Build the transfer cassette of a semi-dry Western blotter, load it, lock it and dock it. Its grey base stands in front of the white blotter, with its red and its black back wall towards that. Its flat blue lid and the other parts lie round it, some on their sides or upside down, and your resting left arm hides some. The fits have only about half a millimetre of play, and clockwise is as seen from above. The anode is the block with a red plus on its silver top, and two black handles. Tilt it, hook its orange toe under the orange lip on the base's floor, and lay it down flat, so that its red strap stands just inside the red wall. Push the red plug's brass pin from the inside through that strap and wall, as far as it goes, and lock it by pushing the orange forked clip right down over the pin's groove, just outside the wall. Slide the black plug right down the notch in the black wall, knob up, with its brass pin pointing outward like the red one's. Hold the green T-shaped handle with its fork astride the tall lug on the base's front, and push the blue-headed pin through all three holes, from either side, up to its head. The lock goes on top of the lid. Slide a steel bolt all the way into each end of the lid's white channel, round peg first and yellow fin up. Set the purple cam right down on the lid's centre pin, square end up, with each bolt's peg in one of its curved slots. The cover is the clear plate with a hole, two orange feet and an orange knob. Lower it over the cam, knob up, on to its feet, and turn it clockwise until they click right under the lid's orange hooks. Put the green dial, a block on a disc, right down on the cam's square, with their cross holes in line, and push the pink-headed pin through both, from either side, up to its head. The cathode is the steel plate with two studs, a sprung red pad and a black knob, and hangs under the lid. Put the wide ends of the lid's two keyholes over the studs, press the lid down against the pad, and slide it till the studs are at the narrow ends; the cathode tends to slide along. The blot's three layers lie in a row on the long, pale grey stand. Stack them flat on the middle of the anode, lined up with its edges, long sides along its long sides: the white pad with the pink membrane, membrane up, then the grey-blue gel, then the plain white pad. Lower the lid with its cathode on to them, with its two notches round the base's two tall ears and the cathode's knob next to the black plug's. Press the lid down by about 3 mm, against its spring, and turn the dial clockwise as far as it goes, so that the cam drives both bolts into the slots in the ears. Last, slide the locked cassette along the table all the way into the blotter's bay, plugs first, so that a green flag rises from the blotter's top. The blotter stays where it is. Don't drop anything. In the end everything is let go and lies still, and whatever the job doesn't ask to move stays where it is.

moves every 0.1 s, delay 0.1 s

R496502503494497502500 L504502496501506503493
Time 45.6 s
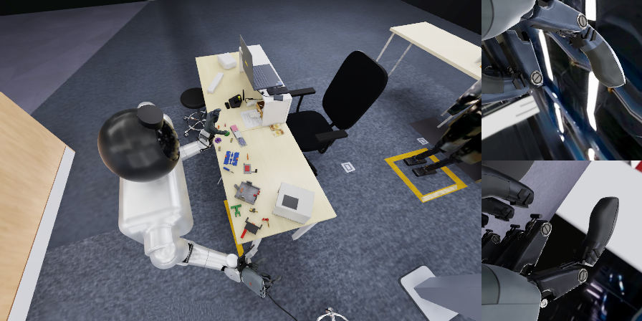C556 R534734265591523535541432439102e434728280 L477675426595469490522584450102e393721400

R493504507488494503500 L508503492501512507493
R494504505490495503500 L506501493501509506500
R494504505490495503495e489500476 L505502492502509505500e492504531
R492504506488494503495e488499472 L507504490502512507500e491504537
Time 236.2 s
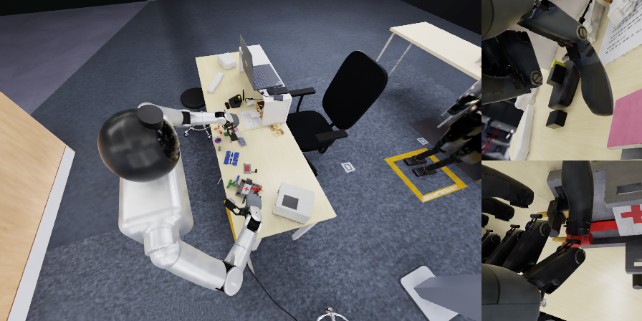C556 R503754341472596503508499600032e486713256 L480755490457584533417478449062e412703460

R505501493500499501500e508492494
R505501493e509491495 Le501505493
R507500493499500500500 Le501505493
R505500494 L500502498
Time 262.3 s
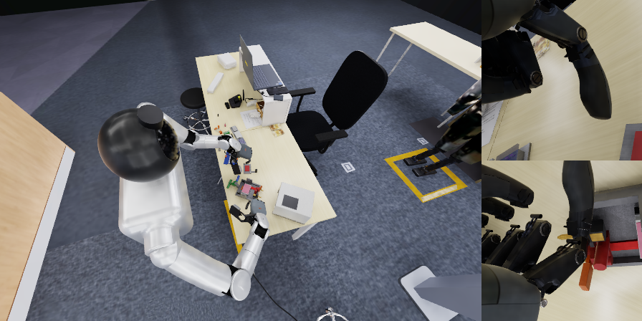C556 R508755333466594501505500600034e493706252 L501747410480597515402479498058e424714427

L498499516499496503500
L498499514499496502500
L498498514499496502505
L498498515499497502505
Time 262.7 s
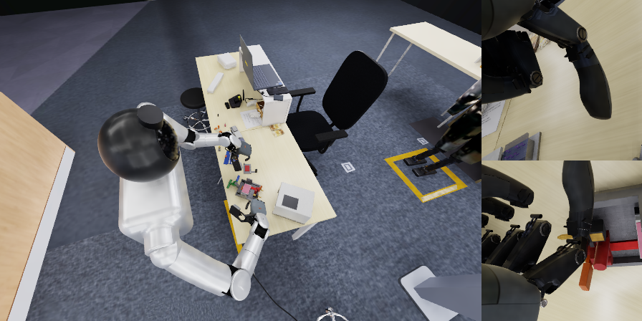C556 R508755333466594501505500600034e493706252 L500747415476596513403476494058e424714429

L498498516500496502500
L498497517500496502500
L499497516499496502500
L499497517499496502500
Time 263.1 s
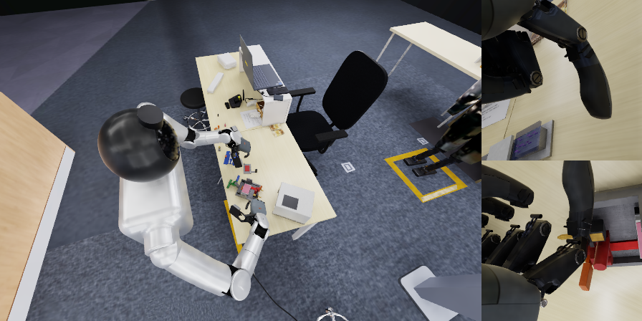C556 R508755333466594501505500600034e493706252 L499747421472595511404473489058e424714430

L499498514499497502500
L498498514500497502505
L498497515500496502505
L498497517499496502500
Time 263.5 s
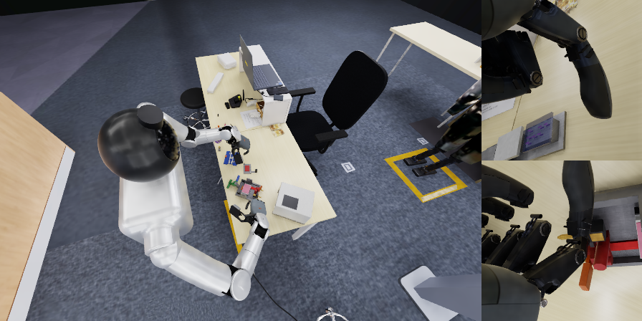C556 R508755333466594501505500600034e493706252 L498746426469595509406470485059e424713431

L498498517499496502500
L498498517499496502500
L499497516499496502500
L499497514500497502500
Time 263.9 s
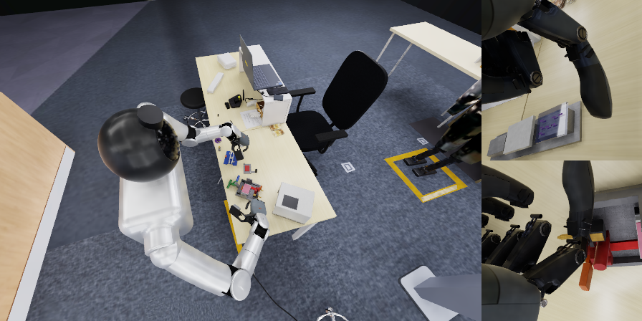C556 R508755333466594501505500600034e493706252 L497746432465594505408467481059e424712433

L499498514500497502500
L498499516499496502500
L498499517499496502500
L498499517500496502500
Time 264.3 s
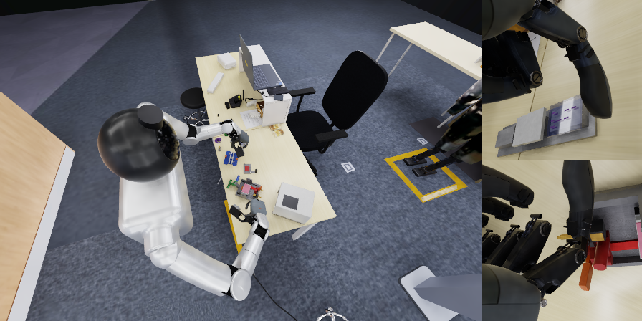C556 R508755333466594501505500600034e493706252 L496745437462593503410464477059e425711435

L498499517500496502500
L498499517500496502500
L498499516500497502500
L498500516499497502505
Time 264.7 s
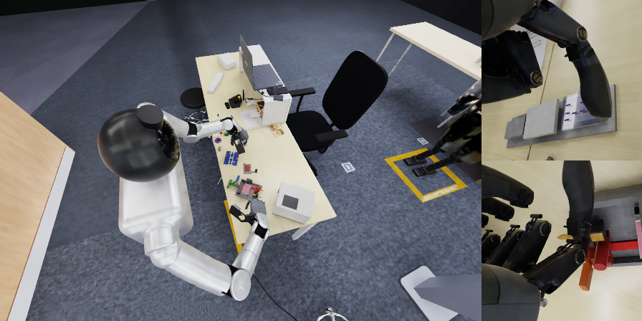C556 R508755333466594501505500600034e493706252 L495746443459591500412461472059e425710439

L498501516499496502505
L498501516499496502505
L498501516499496502500
L499500516499496502500
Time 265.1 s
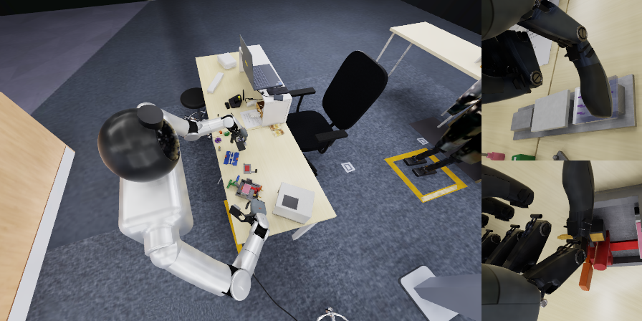C556 R508755333466594501505500600034e493706252 L494747449456590497415458468060e426708441

L499500514499497502500
L499500513500497501500
L499500509
L500500509499498501500
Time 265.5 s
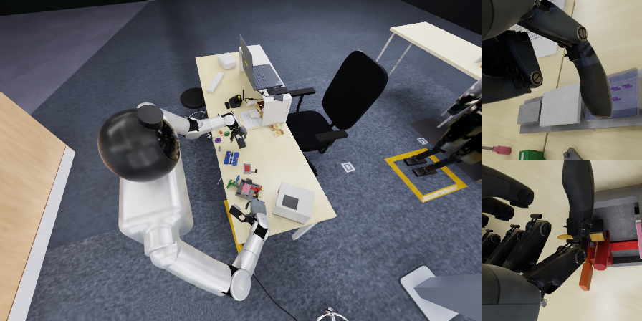C556 R508755333466594501505500600034e493706252 L493748454454589495418455465060e427707443

L500500510
L500499510500497501500
L499500509
L500500508499498501500
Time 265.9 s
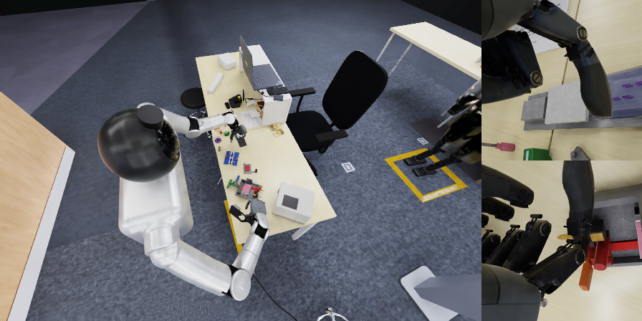C556 R508755333466594501505500600034e493706252 L493748457453588493419454463060e427706445

L500500508
L500500507500498500500
L499500507
L500499507
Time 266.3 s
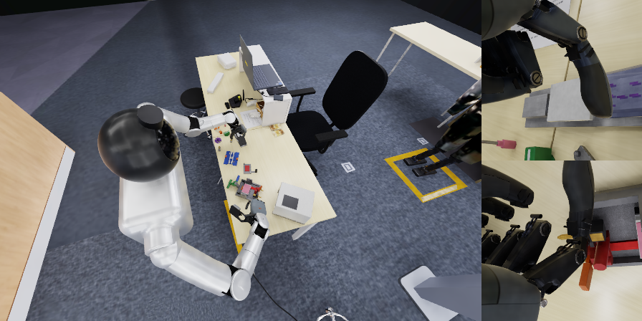C556 R508755333466594501505500600034e493706252 L492749459452587492421452462060e428705446

L500499506500499500500
L500499505500499501500
L500500505
L500499505500499500500
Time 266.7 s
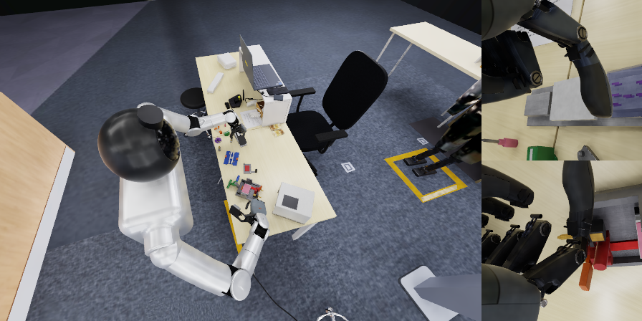C556 R508755333466594501505500600034e493706252 L492749461451587491422452461060e428704447

L500499505
L500499505500498500500
L500499506
L500499505
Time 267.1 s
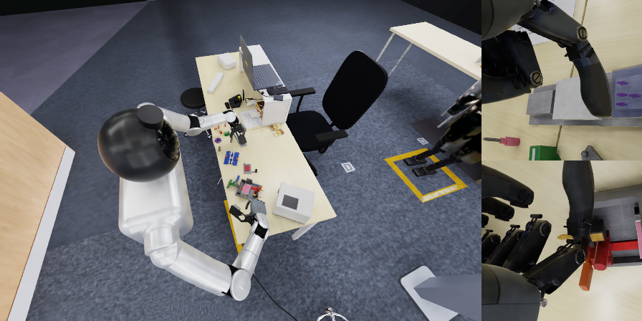C556 R508755333466594501505500600034e493706252 L492750462451586490423451460060e428704447

L500499505500499500500
L500500505
L501500505500499501500
L500499504
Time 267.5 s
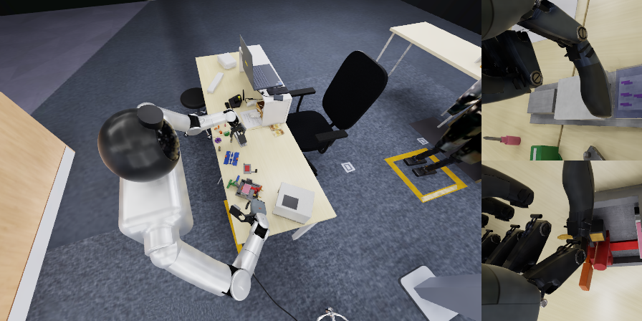C556 R508755333466594501505500600034e493706252 L492750464450586489423451459060e428704448

L501498503
L500498502
L500498502
L500499502
hold
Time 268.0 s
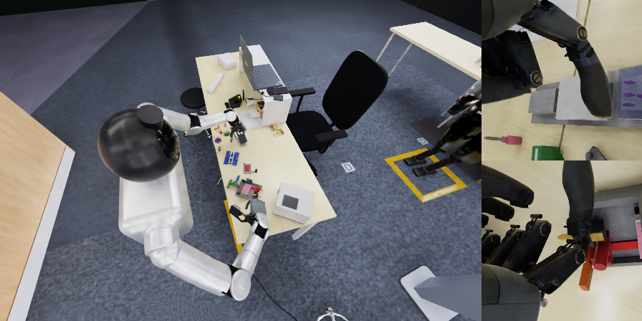C556 R508755333466594501505500600034e493706252 L492750464450586489424450459060e429703448

hold
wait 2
L505504501502501495500
L509508501504501490500
L507511501505502490500
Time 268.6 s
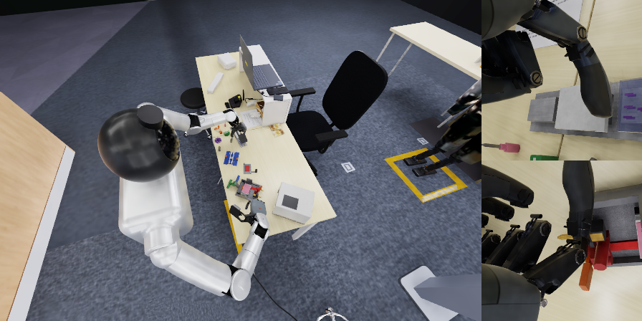C556 R508755333466594501505500600034e493706252 L494750465455589491421456458060e427703449

L507511502505502490500
L507511502505502489500
L507512501505502490500
L506512501505501491500
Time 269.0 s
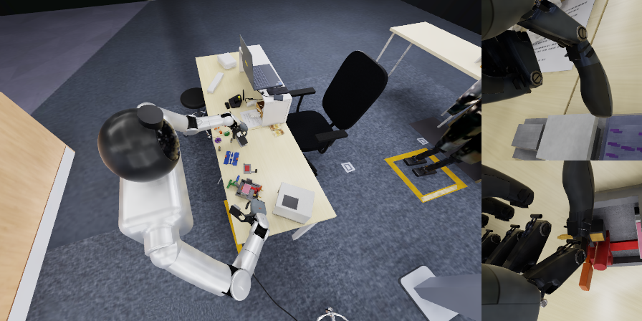C556 R508755333466594501505500600034e493706252 L498754466470596499414473457060e423706449

L506511501505501491500
L505511501504502492500
L503509501503501494500
L502508501503501495500
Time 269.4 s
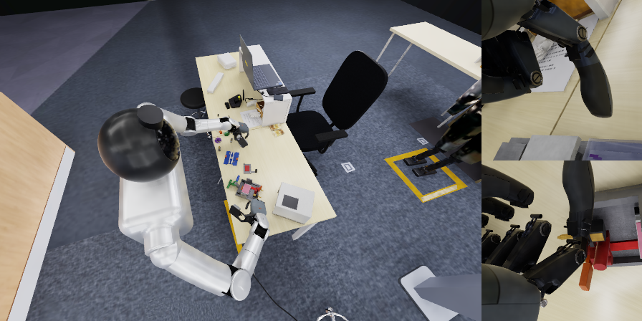C556 R508755333466594501505500600034e493706252 L501758467484598506410488458060e420708448

L503509500502501496500
L502509500502501497500
L503508499502501496500
L503508498501501496500
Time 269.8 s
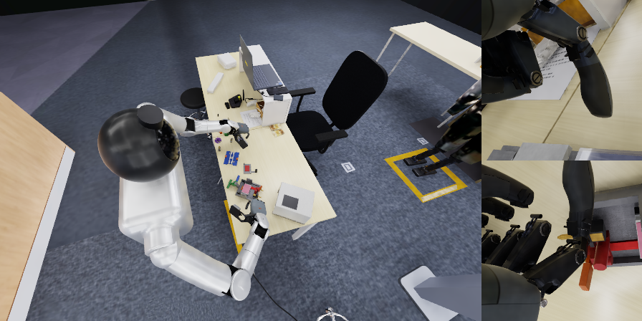C556 R508755333466594501505500600034e493706252 L503760468491599510409496458060e419709448

L501508498501500497500
L501506498
L500506498
L500505498
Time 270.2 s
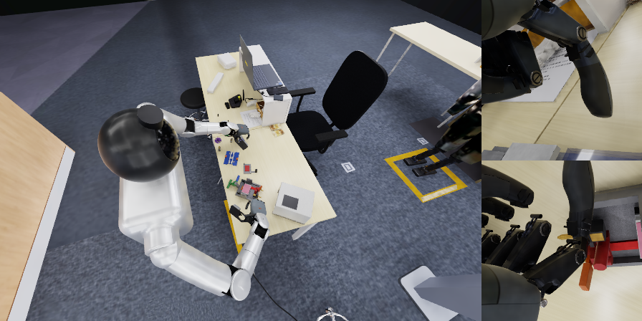C556 R508755333466594501505500600034e493706252 L504763468494599512409500458060e419709447

L501504498
L501504498
L501504498
L500504498
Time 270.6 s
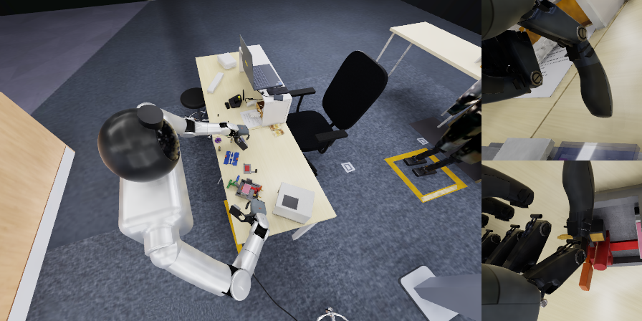C556 R508755333466594501505500600034e493706252 L504764468494599512409500458060e419709447

L500503498
L500504498
L501504498
L501504498
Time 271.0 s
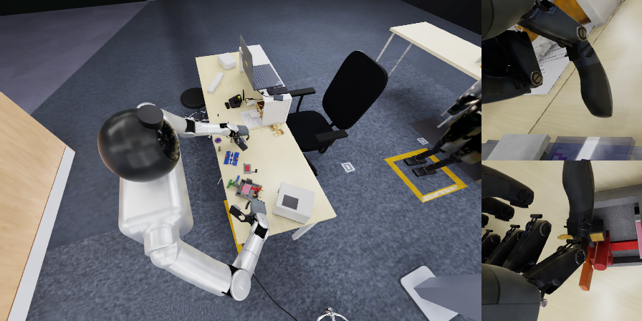C556 R508755333466594501505500600034e493706252 L504765468494599512409500458060e420709446

L501503498
L500504498
L501504498
L501503498
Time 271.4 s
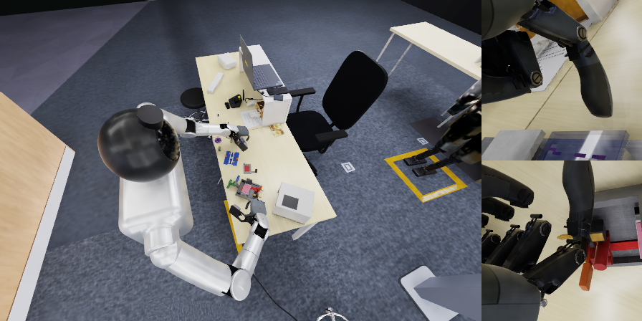C556 R508755333466594501505500600034e493706252 L504767468494599512409500458060e420709446

L501501498
L501500498
L501500498
hold
hold
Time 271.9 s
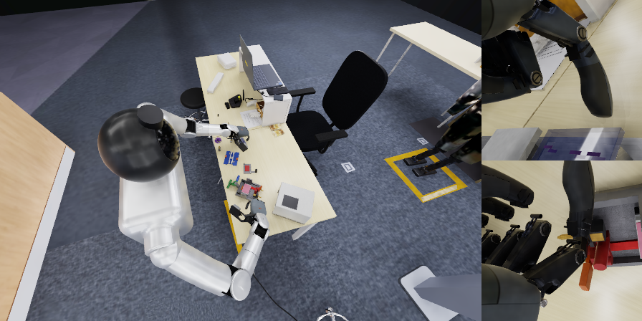C556 R508755333466594501505500600034e493706252 L504767467494599512409500458060e421709446

hold
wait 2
L500500500500500500460
L500500500500500500460
L500500500500500500461
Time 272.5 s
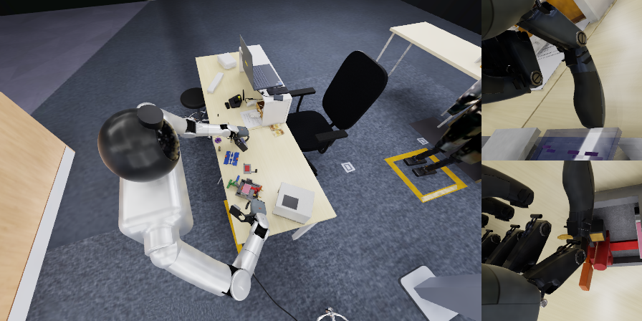C556 R508755333466594501505500600034e493706252 L504767467494599512409500459041e421709446

L500500500500500500467
L500500500500500500467
L500500500500500500467
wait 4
L500488498
L500476496500501500490
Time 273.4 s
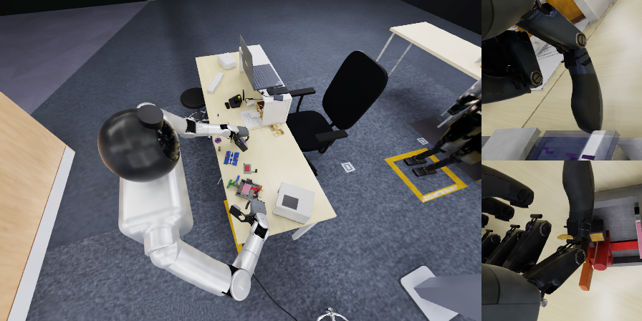C556 R508755333466594501505500600034e493706252 L504766467494599512409499459038e420709446

L499480494500502499490
L498491491500503500490
L498496489
L499495489500502500490
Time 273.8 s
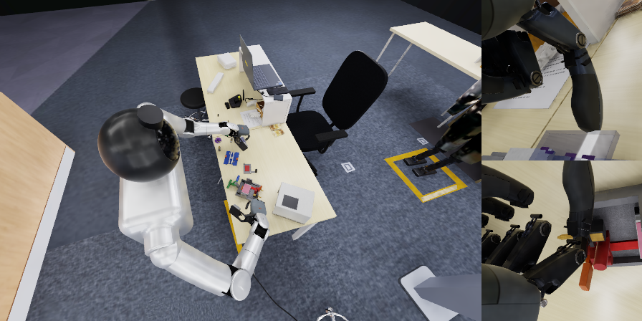C556 R508755333466594501505500600034e493706252 L504760463495599512408500462038e418710446

L499495486500503500490
L498496486500503501490
L499496487499503501490
L499496487499503500490
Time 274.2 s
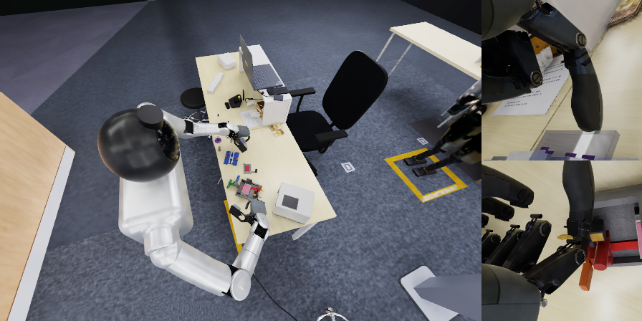C556 R508755333466594501505500600034e493706252 L504757458495599513406500466038e417711446

L499496486500503500490
L499497486500503500490
L500497486500503500490
L499497486500503501490
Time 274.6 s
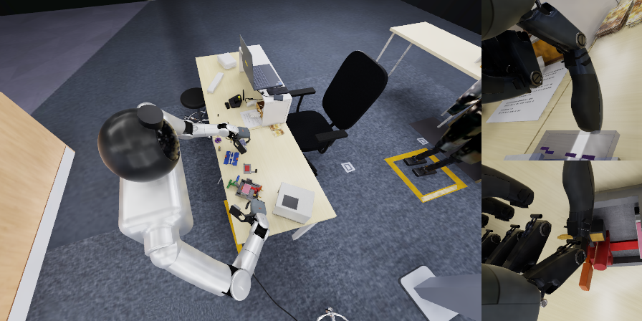C556 R508755333466594501505500600034e493706252 L505755453496599513405500470038e416711445

L499496485500503501490
L499496486500503500490
L499498486499504500490
L499499486500503501490
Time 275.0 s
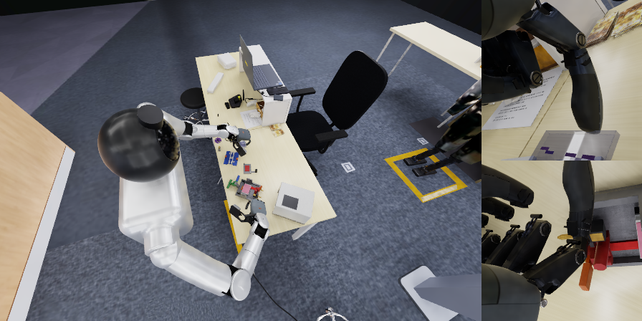C556 R508755333466594501505500600034e493706252 L505753447497599513403500474038e416712444

L499498485500503501490
L500498485500504500490
L499499486500503500490
L499499485499503500490
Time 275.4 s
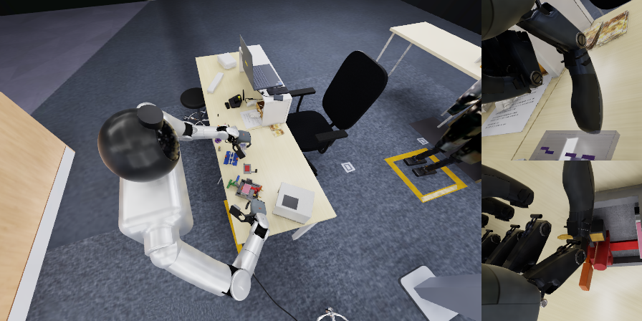C556 R508755333466594501505500600034e493706252 L505752441497599513402500479038e416712442

L499499486500503500490
L499499486500504501490
L499500485500504501490
L500499485500503500490
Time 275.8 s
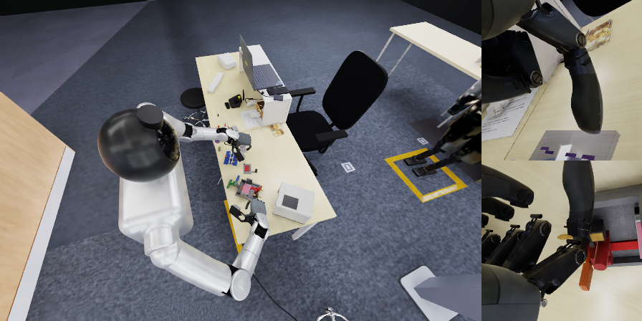C556 R508755333466594501505500600034e493706252 L505752436497599513401500484038e417713441

L501498485500503500490
L500499485500503500490
L500499485500503500490
L500499486500503500490
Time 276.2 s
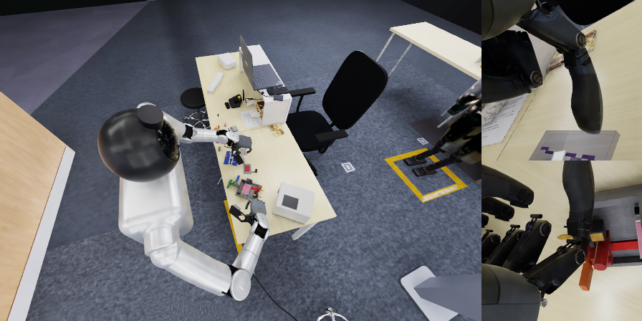C556 R508755333466594501505500600034e493706252 L506751430498599513401500488038e417714439

L500500486500504501490
L500500486500504501490
L500498486500503500490
L500499486500503500490
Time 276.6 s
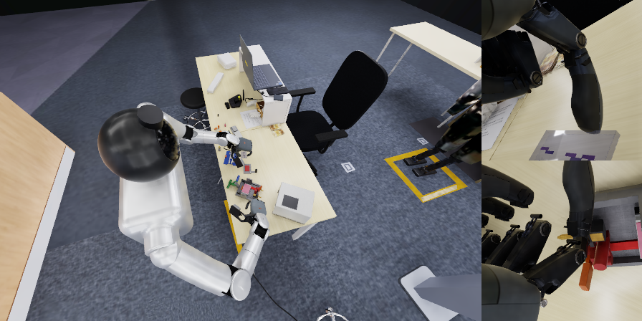C556 R508755333466594501505500600034e493706252 L506751424498599513400499493038e418714437

L500499485500503500490
L500499485500504500490
L500499486500503500490
L500499486500503500490
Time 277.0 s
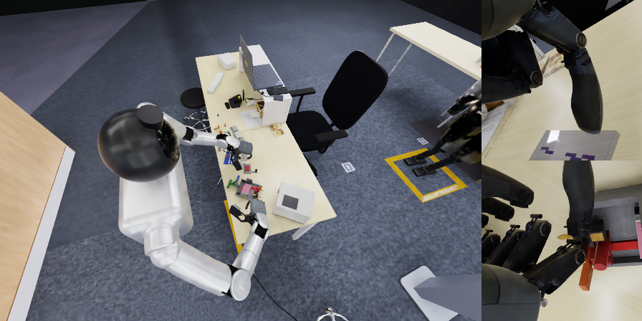C556 R508755333466594501505500600034e493706252 L506751418499599513400500498038e419714435

L500498486500504500490
L501498486500504500490
L501498485500503500490
L500499485500503500490
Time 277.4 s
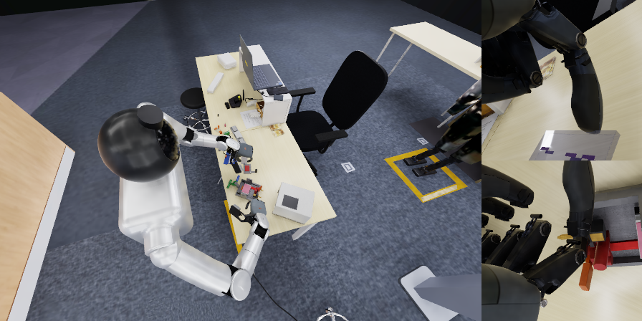C556 R508755333466594501505500600034e493706252 L506750413500599513400500502038e420714434

L500499486500503500490
L500499487500503500490
L500499486500503501490
L500500486500504501490
